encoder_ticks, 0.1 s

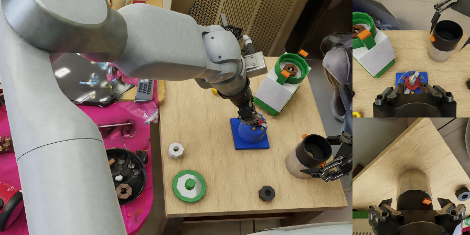R joints -92 -32 15 120 -100 -4 7, 368 -271 59, 36 43 -83, -76 65 1, 96. L joints 139 75 -83 -87 -84 21 21, 463 -141 79, 2 -54 -84, -100 -3 0, 29. Camera 3 205 869, 50 -16 -85, -9 -99 14
1000,1689,2215,3414,910,2001,2131,96,3627,2907,1107,1064,1098,2291,2288,29

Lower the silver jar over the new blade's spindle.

985,1693,2229,3409,909,2003,2126,97,3626,2906,1105,1063,1098,2290,2289,0
